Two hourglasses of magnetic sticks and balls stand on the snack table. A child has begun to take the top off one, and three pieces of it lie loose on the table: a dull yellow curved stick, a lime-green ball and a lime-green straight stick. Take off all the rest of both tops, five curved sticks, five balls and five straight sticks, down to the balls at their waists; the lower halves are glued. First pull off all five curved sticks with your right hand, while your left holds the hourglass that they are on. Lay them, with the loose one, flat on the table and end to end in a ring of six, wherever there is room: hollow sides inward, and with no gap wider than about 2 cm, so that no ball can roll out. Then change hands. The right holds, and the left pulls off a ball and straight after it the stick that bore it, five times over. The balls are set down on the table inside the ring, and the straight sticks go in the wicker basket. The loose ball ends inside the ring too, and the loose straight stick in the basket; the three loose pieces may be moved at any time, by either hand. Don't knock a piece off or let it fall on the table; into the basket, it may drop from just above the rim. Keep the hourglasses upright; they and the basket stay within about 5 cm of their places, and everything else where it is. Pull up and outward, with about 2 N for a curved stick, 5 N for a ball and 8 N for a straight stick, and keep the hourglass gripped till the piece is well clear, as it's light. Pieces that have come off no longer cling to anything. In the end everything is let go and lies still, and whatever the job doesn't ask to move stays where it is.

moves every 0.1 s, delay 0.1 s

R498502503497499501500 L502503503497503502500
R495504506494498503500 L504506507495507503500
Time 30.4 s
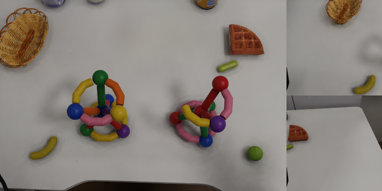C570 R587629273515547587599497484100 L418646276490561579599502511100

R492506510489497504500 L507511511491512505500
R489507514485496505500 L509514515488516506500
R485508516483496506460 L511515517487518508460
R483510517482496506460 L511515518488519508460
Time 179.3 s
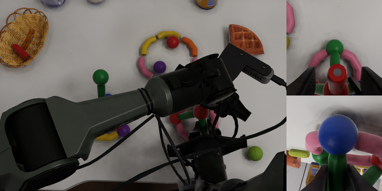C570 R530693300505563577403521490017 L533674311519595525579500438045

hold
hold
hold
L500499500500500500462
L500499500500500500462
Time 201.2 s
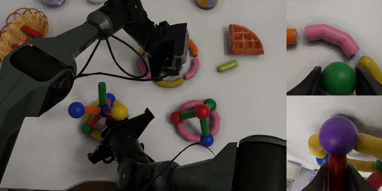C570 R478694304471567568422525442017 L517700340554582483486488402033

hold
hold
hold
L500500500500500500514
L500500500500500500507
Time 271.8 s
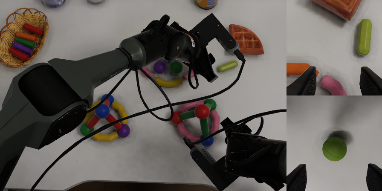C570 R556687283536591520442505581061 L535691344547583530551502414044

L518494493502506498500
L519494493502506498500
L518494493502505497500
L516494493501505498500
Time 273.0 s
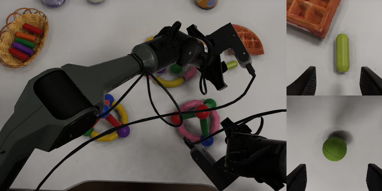C570 R556687283536591520442505581061 L543691341552581528539506408044

L505494496
L505495496
L503496497
L502497499
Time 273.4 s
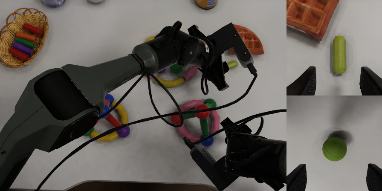C570 R556687283536591520442505581061 L544691340553581527539505408044

L501498500
L500498501
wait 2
R503507501 L504505503500500500492
R505514502 L509510505500499499492
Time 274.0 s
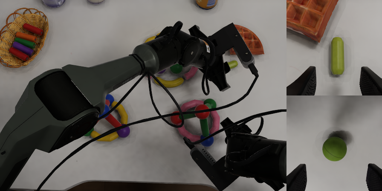C570 R556687283536591520442505582061 L544690340553580526539505408042

R509524504500500499500 L514519507500499500495
R510530507 L517528507
R509530508 L516530506
R508527507 L513528505
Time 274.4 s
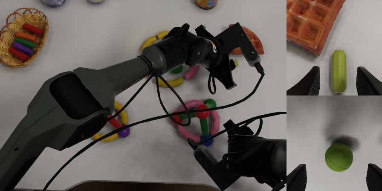C570 R559694284537591519444506582061 L549695342554579527539505408036

R505520506 L508520504
R504514504 L505514504
R502509502 L503509502
R501507501 L501507502
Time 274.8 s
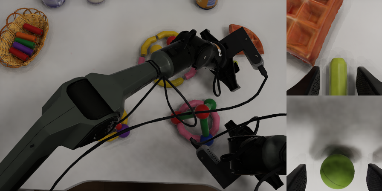C570 R561700285537591520443505582061 L553700344554580527539504408036

R501506500 L500507500
R501505500 L499506500
R501504500 L499506500
R501504500 L499506500
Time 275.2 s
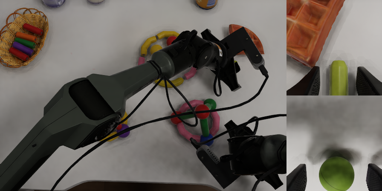C570 R561700285537591520443505582061 L553701344554580527539504408036

R501503500500498500460 L499506500500499500471
R501503500500499500460 L499505500500499500471
R500501500500499500474 L499503500500500500484
R500501500500500500488 L500503500500500500493
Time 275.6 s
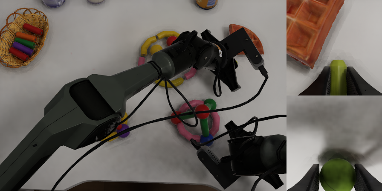C570 R561701286536591520443505582034 L553701344554580527539504408015

R500501500500500500488 L500503500500500500493
R500501500500500500488 L500502500500500500493
R500500500
L499501500
R500494499 L499495500
R500487500 L499489499
R500477500 L499478499
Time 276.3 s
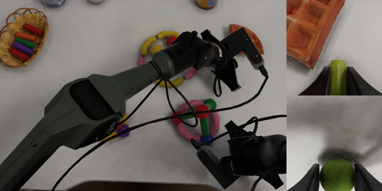C570 R561701286536591520442505581034 L553701344554580527540504408015

R500467500 L499468498
R500474501 L499470499
R500484500 L501473501
R500492500 L502480502
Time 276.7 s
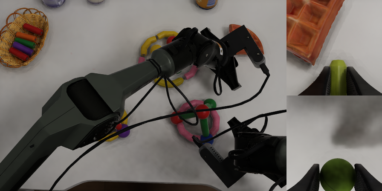C570 R561694285536591520442505581034 L552698343552581526540504408015

R499494500 L502484501
R499494501 L502484501
R499494501 L502484501
R499495501 L502486501
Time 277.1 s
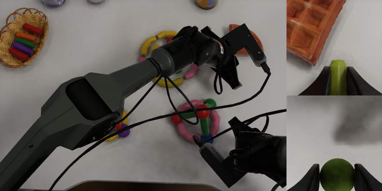C570 R562693286537591520442505582034 L552697343552581526540504408015

R499497500 L502490501
L501495501
hold
hold
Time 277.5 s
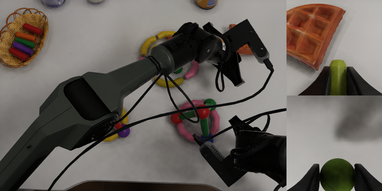C570 R561692286537591520443505582034 L553693344554580527540504408015

hold
hold
L491499503498496501490
L483498505497492501490
L471495509494487502490
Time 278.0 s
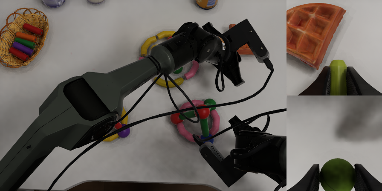C570 R561692286537591520443505582034 L552693344553581527541504409015

L463493513493483502490
L458492516493481501490
L454493517493480501490
L454494515493481501490
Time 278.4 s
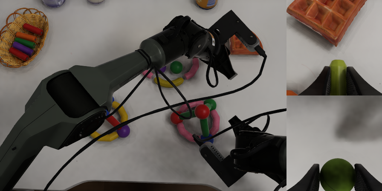C570 R561692286537591520443505582034 L542690346546584529556499417015

L455494513494481501490
L455493512494481501490
L455493511494481501490
L455494510494482500490
